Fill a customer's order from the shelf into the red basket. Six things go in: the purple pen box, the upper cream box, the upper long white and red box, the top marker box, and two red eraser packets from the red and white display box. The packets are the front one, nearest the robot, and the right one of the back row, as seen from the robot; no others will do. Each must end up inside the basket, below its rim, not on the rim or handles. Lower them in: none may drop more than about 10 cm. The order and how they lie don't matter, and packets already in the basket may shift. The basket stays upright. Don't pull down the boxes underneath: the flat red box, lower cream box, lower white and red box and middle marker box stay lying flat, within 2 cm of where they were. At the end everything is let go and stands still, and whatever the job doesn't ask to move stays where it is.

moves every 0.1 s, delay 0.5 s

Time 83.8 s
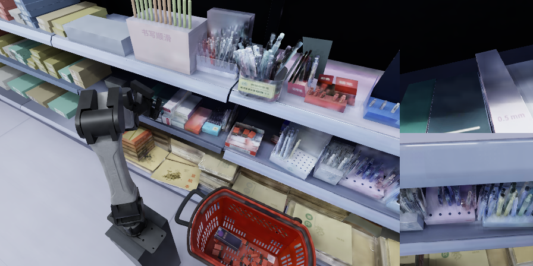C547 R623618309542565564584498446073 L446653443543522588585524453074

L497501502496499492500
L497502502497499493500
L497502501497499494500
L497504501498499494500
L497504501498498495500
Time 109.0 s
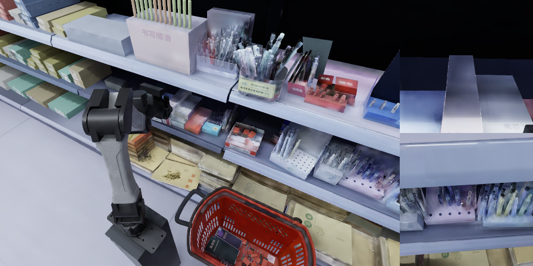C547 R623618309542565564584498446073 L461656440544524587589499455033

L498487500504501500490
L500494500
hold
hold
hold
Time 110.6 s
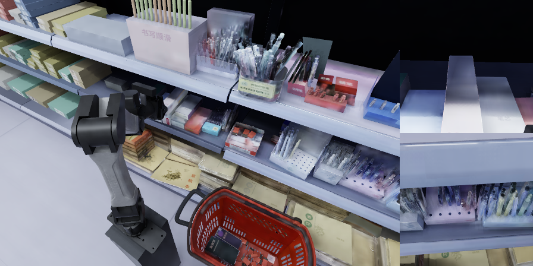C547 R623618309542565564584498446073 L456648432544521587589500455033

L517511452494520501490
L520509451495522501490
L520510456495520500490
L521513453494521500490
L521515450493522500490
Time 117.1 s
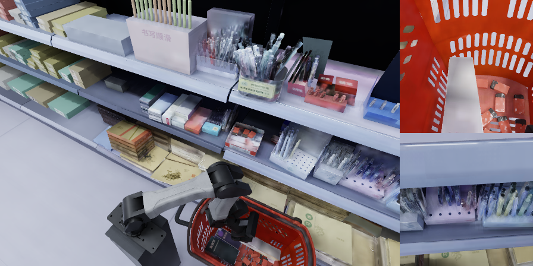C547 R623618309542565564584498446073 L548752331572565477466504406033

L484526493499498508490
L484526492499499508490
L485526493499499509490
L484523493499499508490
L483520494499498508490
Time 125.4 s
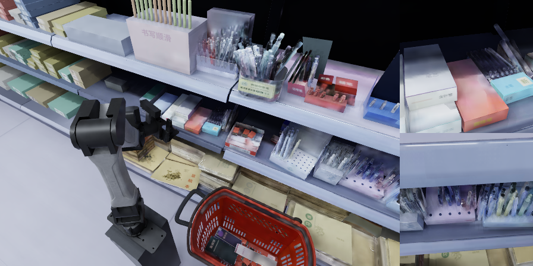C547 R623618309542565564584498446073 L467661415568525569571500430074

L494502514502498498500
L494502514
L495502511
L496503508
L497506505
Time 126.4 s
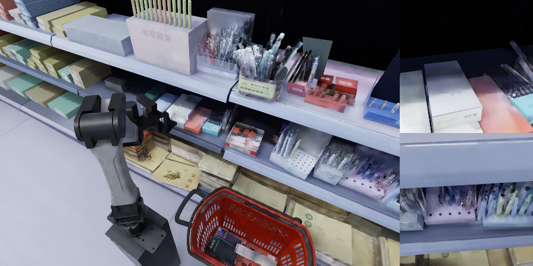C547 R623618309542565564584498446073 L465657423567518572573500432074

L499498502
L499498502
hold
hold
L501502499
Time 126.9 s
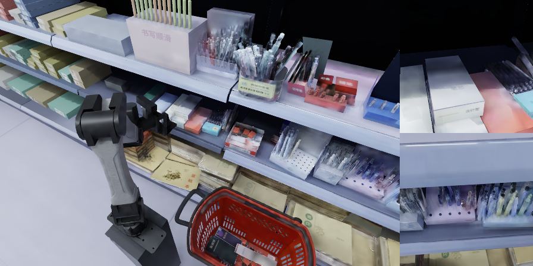C547 R623618309542565564584498446073 L464660424567519572574499432074

L500502499
hold
hold
hold
hold
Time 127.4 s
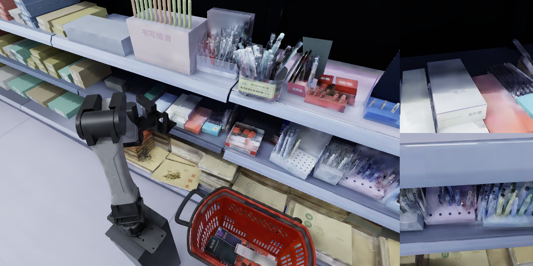C547 R623618309542565564584498446073 L464659424567518572574500432074

hold
L508501506
L515502513
L519501520500500500500
L521500523
L516500522
L511501520
L508503516
L508503514
L506502510
L504501507
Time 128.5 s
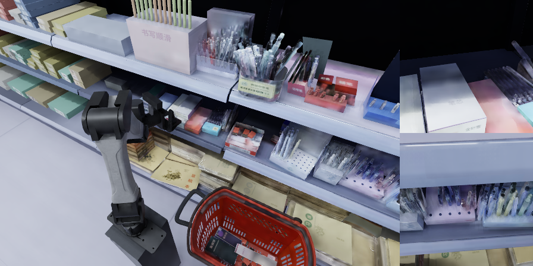C547 R623618309542565564584498446073 L470660430568518571572500430074

L501500504
L501500503
L501500502
L501500502
L504500500
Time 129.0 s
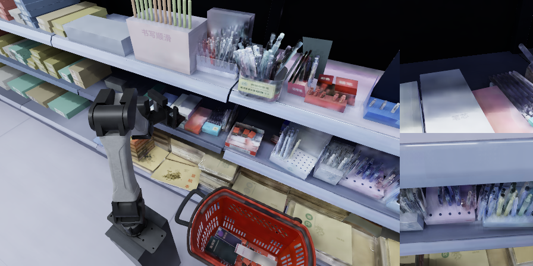C547 R623618309542565564584498446073 L473661435568518571572500431074

L507500498
L508500497500498500500
L507500497500497500500
L504500497501494500500
L502500498501492500500
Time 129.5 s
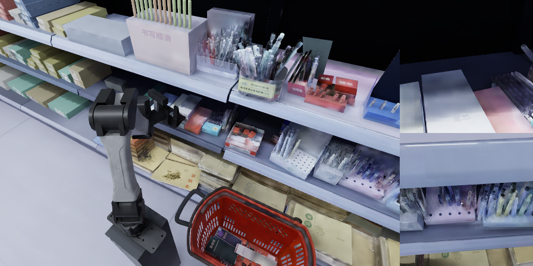C547 R623618309542565564584498446073 L473661436567518572573500432074

L501499499501490499500
L501497502501488499500
L501496505501487499500
L500496508501486500500
L499495509501487500500
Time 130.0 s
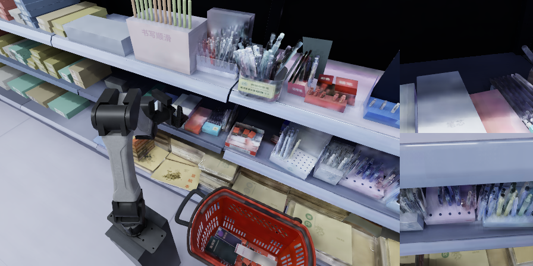C547 R623618309542565564584498446073 L476661436565519574575500434074

L499495511501487499500
L498495508502491499500
L497494507502494499500
L496495504502496500500
L497496503502498500500
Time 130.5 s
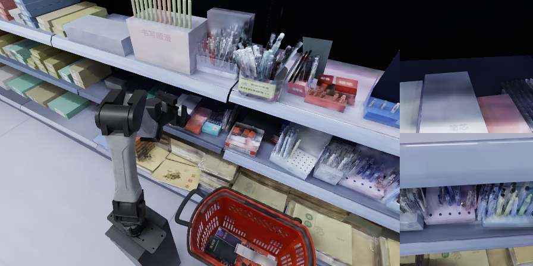C547 R623618309542565564584498446073 L478662438554520582583500445074

L498497502502499500491
L499497502502499500491
L499497501502499500481
L500497501501500500481
L500497501501500500484
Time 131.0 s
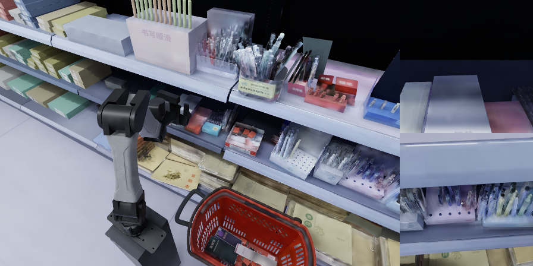C547 R623618309542565564584498446073 L478662439547520586588499452074

L500497501501500500485
L501497501501500500491
L500498500501500500491
L498493499501500500491
L496488498
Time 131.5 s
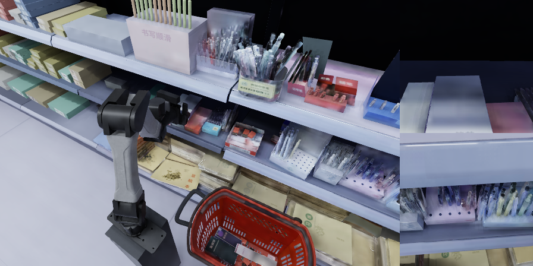C547 R623618309542565564584498446073 L477661440546519587588500453060

L496482496
L496476493
L497478494
L496485494
L496496494
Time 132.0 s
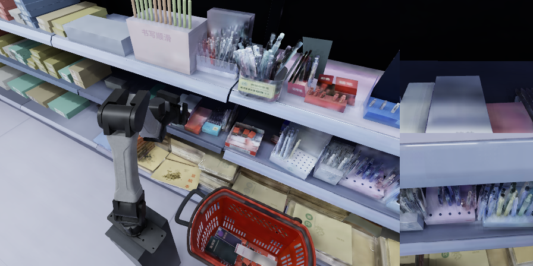C547 R623618309542565564584498446073 L477661440546519587588500453060

L496502494497500501490
L496502494
L496501494
L497499495
L498497497
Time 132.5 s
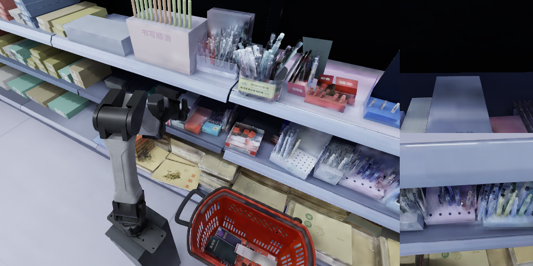C547 R623618309542565564584498446073 L477655440546516587588501453060

L500496499
hold
hold
hold
hold
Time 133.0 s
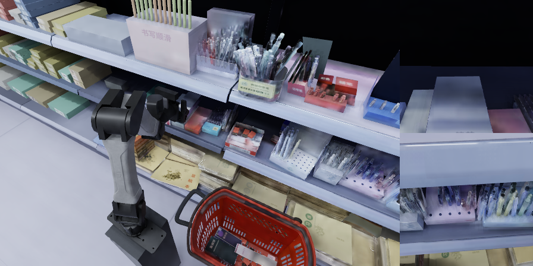C547 R623618309542565564584498446073 L476656438545519587589500454060

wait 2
L494498487
L487496474
L488494476
L489489475502502499490
L492488472503505500490
L491492462502507500490
L494493471502506500490
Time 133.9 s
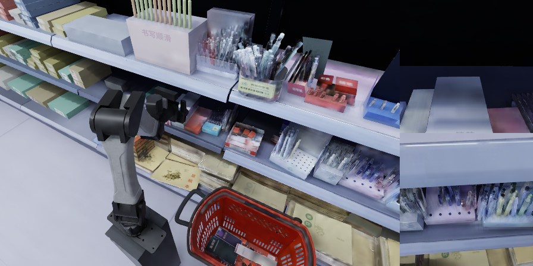C547 R623618309542565564584498446073 L475656436546520587589500453060

L499494471501509500490
L503497466500512501490
L504500457499515501490
L505501467499512501490
L510503466498515501490
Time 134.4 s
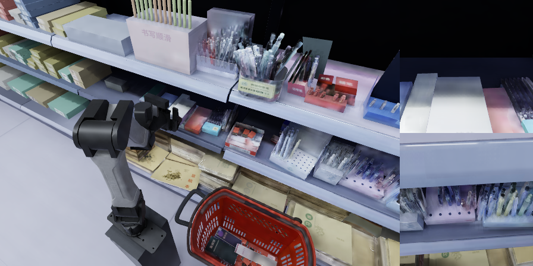C547 R623618309542565564584498446073 L469654422548520586587500452060

L514506463497518501490
L513508462496518501490
L514508458496520501490
L516508455496522502490
L515509458496520501490
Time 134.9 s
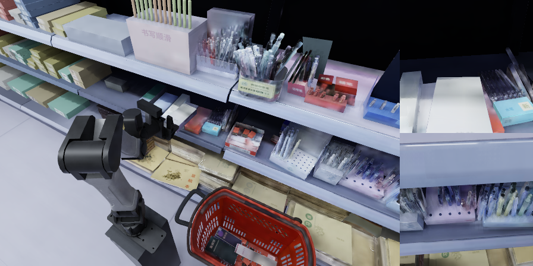C547 R623618309542565564584498446073 L469650409558518580581502441060

L516511456495521501490
L517514454494522501490
L515514458494519501490
L517515456494520502490
L519518454494522503490
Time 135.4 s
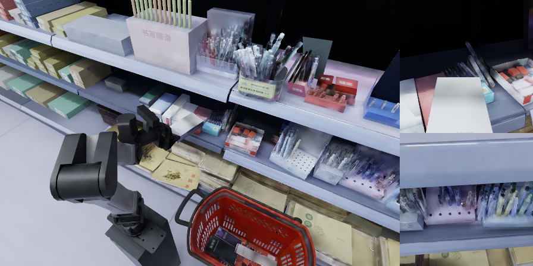C547 R623618309542565564584498446073 L472650395573519566567503426060

L518518458494520502490
L520520458495521503490
L522519458496521503490
L520516464498519503490
L520518466498519503490
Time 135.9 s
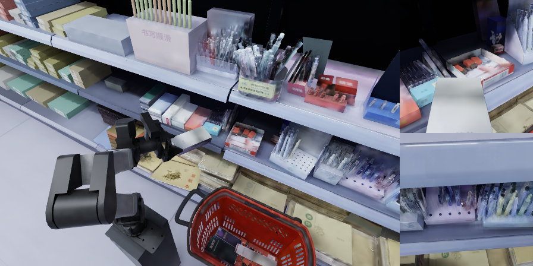C547 R623618309542565564584498446073 L477651381585522548548505412060

L521522466498519504490
L520523468497517504490
L520528469497517505490
L520532472498516507490
L519532477500514507490
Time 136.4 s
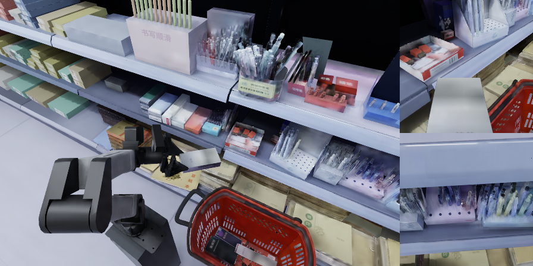C547 R623618309542565564584498446073 L485658367593528525525504403060

L520533483502513508490
L521533489505512508490
L524533492505512508490
L524535493506511508490
L525535496506510507490
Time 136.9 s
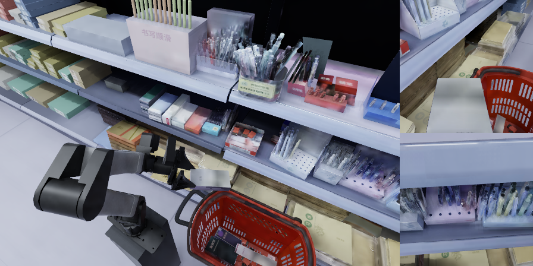C547 R623618309542565564584498446073 L494667354594533500499501400060

L526535497507510507490
L522524504507506504490
L525523507508505503490
L528525505507506503490
L530533499506508505490
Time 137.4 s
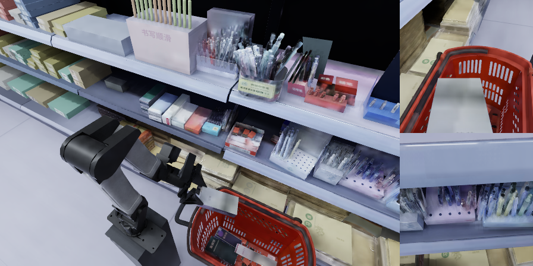C547 R623618309542565564584498446073 L502681344588543479477500403060

L523527499504506504490
L522528499504504503490
L523530498504504503490
L527537494504505505490
L522530494503504504490
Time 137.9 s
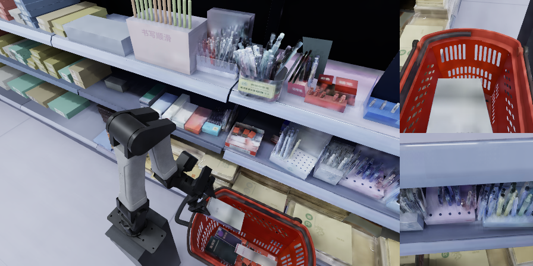C547 R623618309542565564584498446073 L509693339580550468463501407060

L521530495503503504490
L521532495503502504490
L523539492503503505490
L518532491502502504490
L516533491502501504490
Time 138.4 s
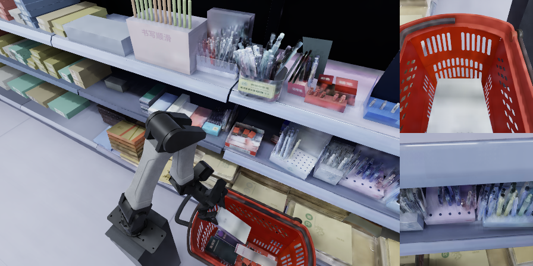C547 R623618309542565564584498446073 L517704335573556460452501412060

L517535491502501504490
L521542489502501504490
L516534490502501504490
L515534490502500504490
L515536490502499504490
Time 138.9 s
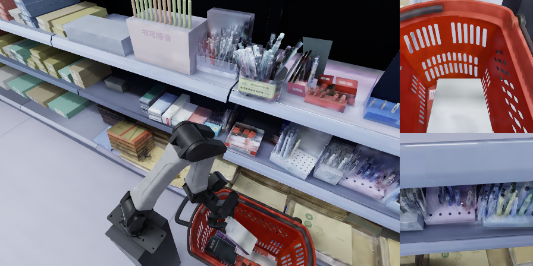C547 R623618309542565564584498446073 L525716331567560456445501416060

L519543488502499503490
L512536488501499504490
L510536488501498504490
L512537489501497503490
L517544487501497503490
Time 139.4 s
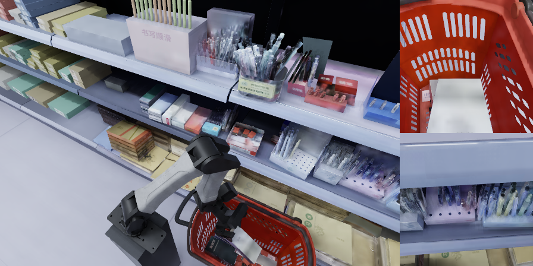C547 R623618309542565564584498446073 L532727326563563455441501419060

L511537488501497503490
L509537487501497504490
L510538488501496503490
L513542488501496503490
L508538488501497503490
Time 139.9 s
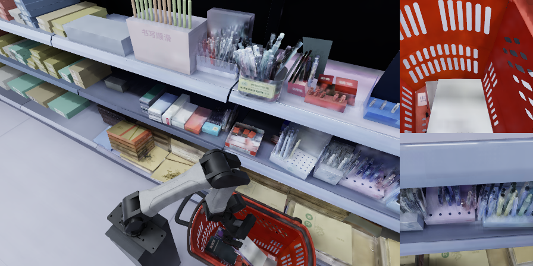C547 R623618309542565564584498446073 L540740322561565455440501420060

L503533489501497504490
L501529492501497504490
L500528493501497504490
L496527493500497505490
L492526494500497506490
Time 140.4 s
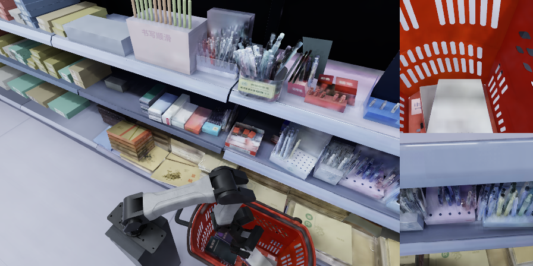C547 R623618309542565564584498446073 L547752317561565455440502420060

L490525494500497506490
L490524494500497506490
L491523494500498506490
L491523494500498506490
L490521495500498506490
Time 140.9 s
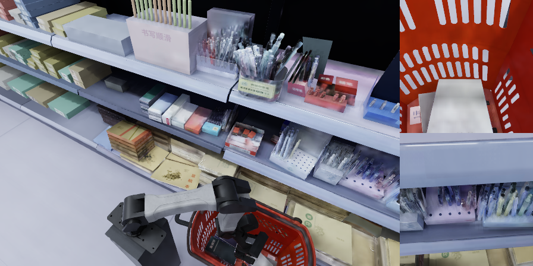C547 R623618309542565564584498446073 L552758314562565456440503420060

L488519495500498505490
L486518496500498505490
L485518496500498505490
L486517497500498505490
L487516497500498505490
